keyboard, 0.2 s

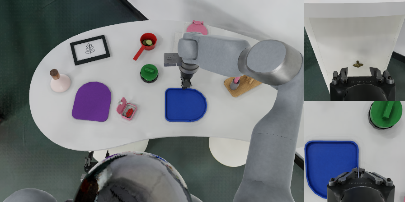R 128 1128 532, 0 100 0, 2 0 100, 4. L -220 1302 316, 6 53 84, 100 -1 -6, 60. Camera 1143, 0 92 39, 100 0 0

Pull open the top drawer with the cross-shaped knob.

R> a1 x4 L> d1 f9 w14
